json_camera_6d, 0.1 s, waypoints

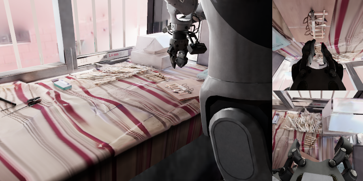R 166 -293 1103, -64 29 71, 66 -27 70, 121. L 173 -108 958, -1 91 40, -91 16 -39, 17. Camera 397, 1 -92 -40
{"right": {"position": [0.166, -0.293, 1.103], "rotation": [-0.392, -0.920, 0.017, 0.662, -0.269, 0.700], "gripper": 0.121}, "left": {"position": [0.173, -0.108, 0.958], "rotation": [0.422, 0.370, -0.828, -0.907, 0.162, -0.390], "gripper": 0.017}}

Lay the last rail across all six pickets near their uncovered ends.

{"done": true}
